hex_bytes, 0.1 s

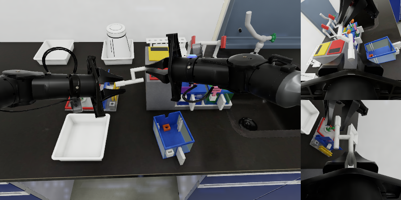R 9 296 369, -80 35 49, -13 -89 43, 9. L -78 340 347, 83 38 42, 23 45 -86, 29. Camera 604, 2 75 66, 100 -3 0

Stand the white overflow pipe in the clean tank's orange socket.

800800800800800800FFF7FD804803800800800A9A
